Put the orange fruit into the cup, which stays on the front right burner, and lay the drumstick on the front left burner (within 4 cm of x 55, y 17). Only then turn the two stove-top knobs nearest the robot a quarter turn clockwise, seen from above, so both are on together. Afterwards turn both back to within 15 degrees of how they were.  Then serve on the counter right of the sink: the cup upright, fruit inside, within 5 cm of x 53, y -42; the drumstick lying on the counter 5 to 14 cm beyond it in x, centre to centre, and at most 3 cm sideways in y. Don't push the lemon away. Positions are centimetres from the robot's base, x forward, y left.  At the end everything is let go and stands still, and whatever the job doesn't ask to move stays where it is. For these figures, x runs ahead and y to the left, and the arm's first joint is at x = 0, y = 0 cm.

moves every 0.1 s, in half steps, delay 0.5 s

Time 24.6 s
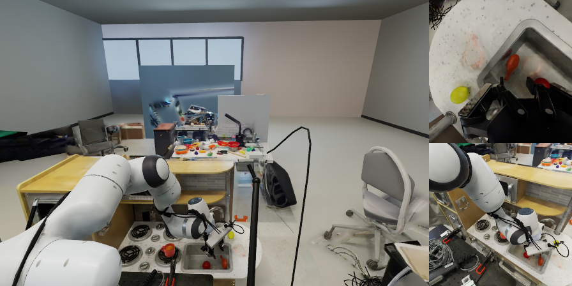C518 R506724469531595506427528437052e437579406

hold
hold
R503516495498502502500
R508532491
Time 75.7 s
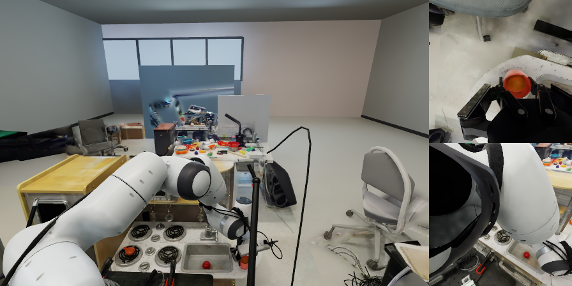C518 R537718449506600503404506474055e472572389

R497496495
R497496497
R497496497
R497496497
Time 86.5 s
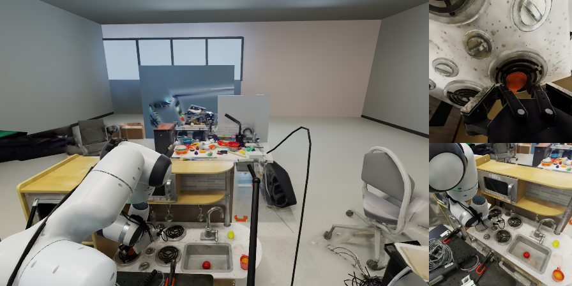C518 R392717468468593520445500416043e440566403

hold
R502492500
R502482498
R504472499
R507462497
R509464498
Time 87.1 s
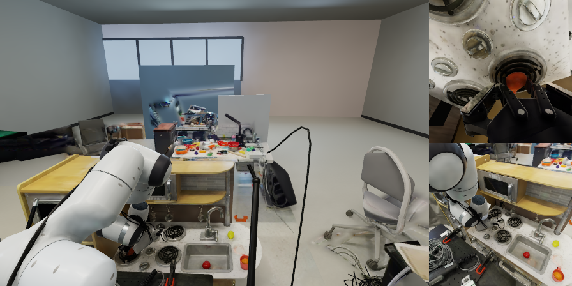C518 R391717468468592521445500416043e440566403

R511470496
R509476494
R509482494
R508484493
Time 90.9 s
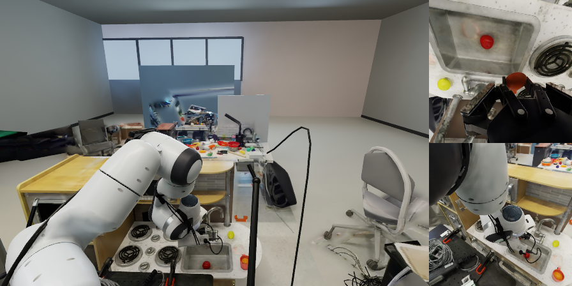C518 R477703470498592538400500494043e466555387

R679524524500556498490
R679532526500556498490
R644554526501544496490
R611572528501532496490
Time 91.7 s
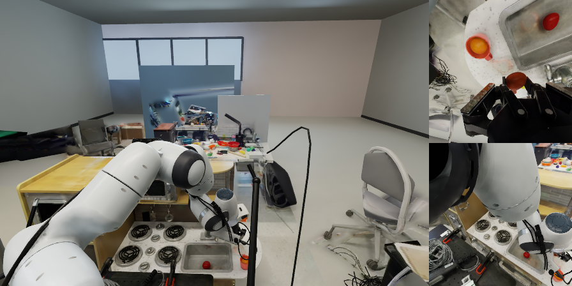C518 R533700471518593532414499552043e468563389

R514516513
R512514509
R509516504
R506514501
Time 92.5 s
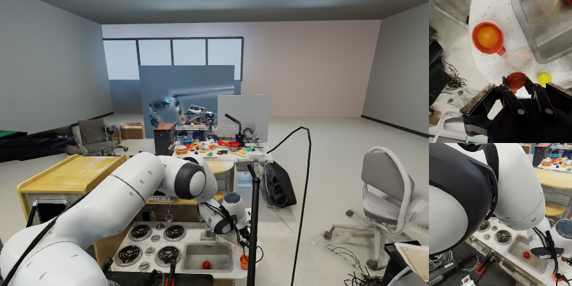C518 R539707473521593531418500557043e468573393

R500496498
R498496498
R498498498
R498498498
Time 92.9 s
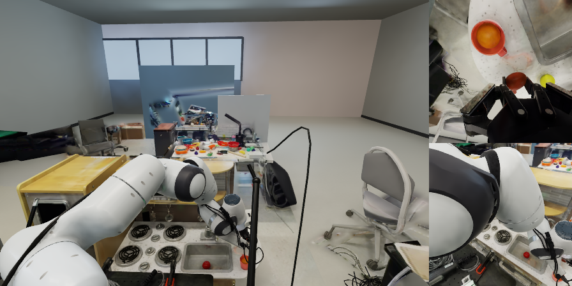C518 R539709474522592531418500557043e468575393

R498498498
R498498498
R498498498
R498524498
R498550498
R498568498
R502578502
R507560508
R510536512
R511516515505500497490
R511504515507500497490
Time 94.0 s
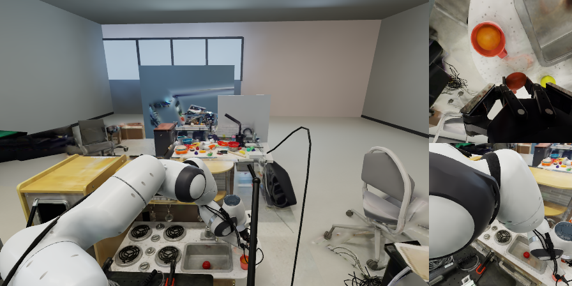C518 R538714472521593530418500557043e468578393

R510502512505500497490
R508504510
R505506507
R503506505
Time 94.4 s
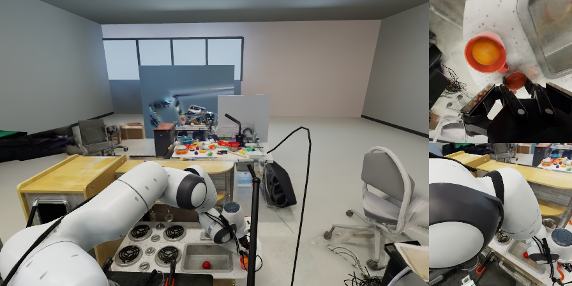C518 R538719472521593529418501557043e468583394

R502504502
hold
hold
hold
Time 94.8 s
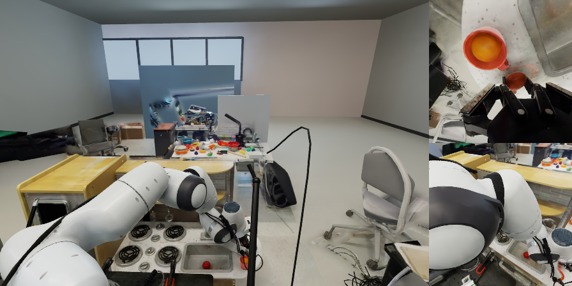C518 R539719473522593531418501557043e469584394

hold
hold
R498500500500498500520
R498500498500500500520
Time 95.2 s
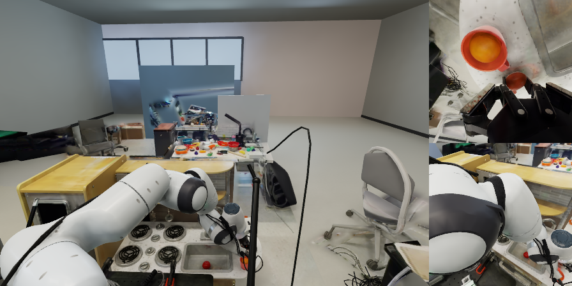C518 R539720473522592531418500557043e469585394

R498500498500500500520
R500500498500500500513
hold
hold
hold
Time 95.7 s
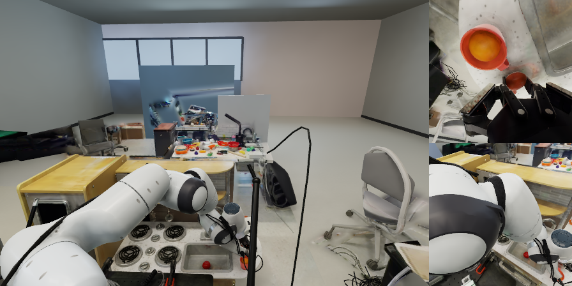C518 R539720474522592532418500557049e469585394

hold
hold
hold
hold
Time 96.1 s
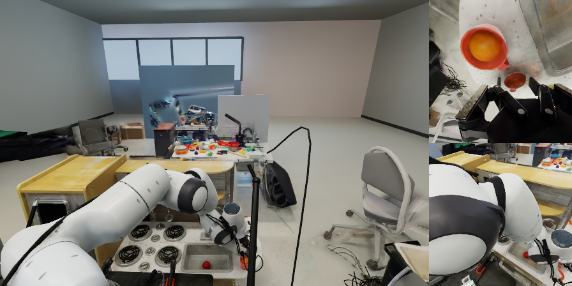C518 R539720474522592532418500557063e469584393

hold
R494478491
R489456485
R487420483500500502526
R485386483497500503526
R483370482497500503524
R482370480497500505514
R477410475494500507505
R476448470492500507500
R478478471492500507500
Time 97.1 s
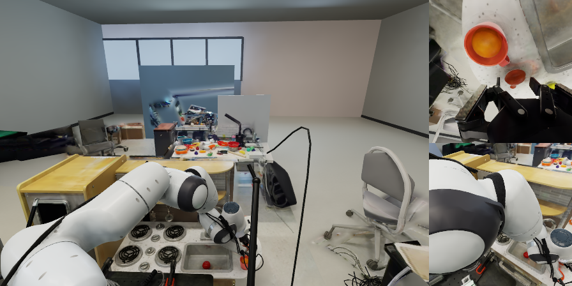C518 R540714474524591533418501557074e469579393

R481494473493500505500
R484498478493500505500
R488494481493500503500
R491490486
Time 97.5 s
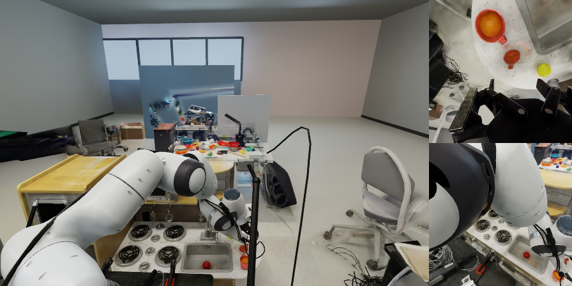C518 R540698475524591534418500557089e468568391

R493488492
R495490497
R498496500
R500500500
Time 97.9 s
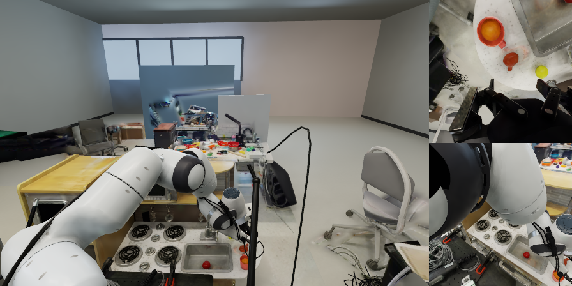C518 R538699473522592533417500556089e467565391

R502504500
R502506500
R502504502
R501504504
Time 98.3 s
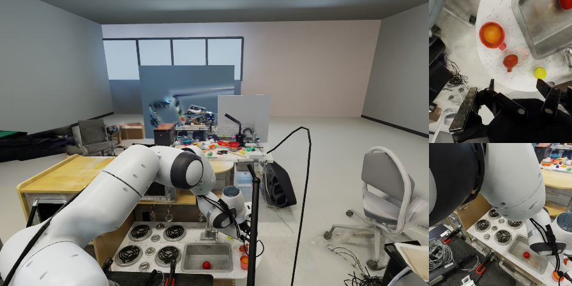C518 R537697472522592531417501555089e466564391

R501504504
R501502504
R503502505
R503502503
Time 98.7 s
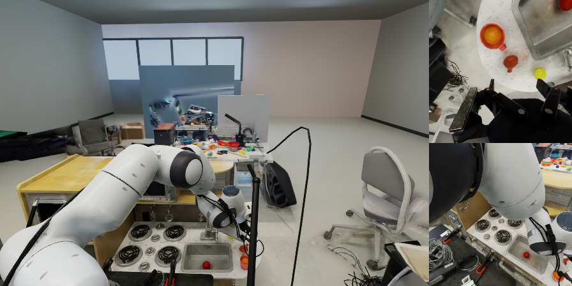C518 R537697471522593531417501556089e466563391

R503502503
R503502503
R503502503
R503502503
R503502503
R503502503
R503502503
R503502503
R503502503
R503502503
R503502503
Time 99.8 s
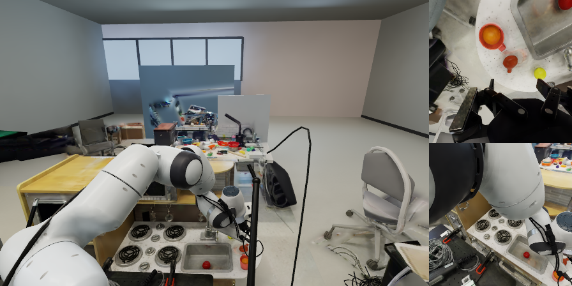C518 R537698471522593531418500557089e466563391

done
